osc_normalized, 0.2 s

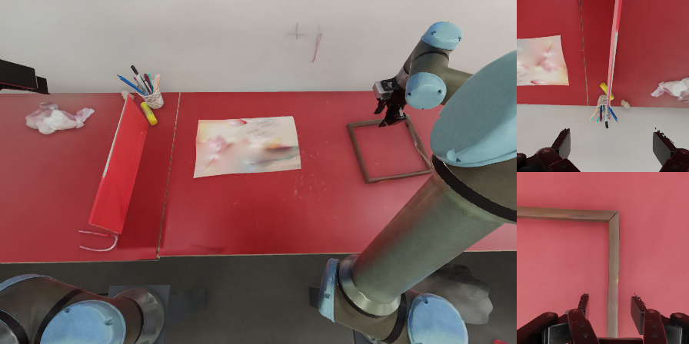R 587 -424 43, 1 0 -100, 99 14 1, 48. L 373 378 436, 51 -2 -86, 0 100 -3, 87. Camera 89 8 746, 40 -2 -92, -2 -100 1

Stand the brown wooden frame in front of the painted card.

[0.013, -0.014, -0.043, 0.000, 0.000, 0.000, -0.10, 0.000, 0.000, 0.000, 0.000, 0.000, 0.000, -0.99]
